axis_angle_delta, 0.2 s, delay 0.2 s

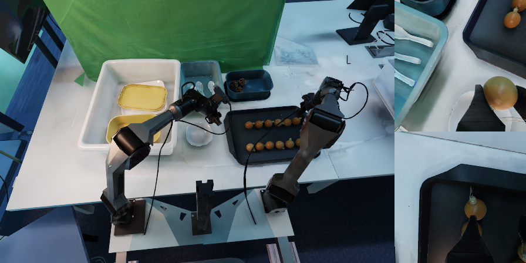R 335 -526 88, 6 -4 -100, -98 -20 -5, 52. L 336 -96 150, 30 -40 -87, -88 -46 -10, 36. Camera -179 15 893, 51 -3 -86, -7 -100 -1

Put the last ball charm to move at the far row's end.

right position: 0.0 0.0 0.0; gripper: 5.2
left position: 1.1 -12.1 -6.9; rotation: -0.47 -0.55 -0.70 9.0; gripper: 2.5
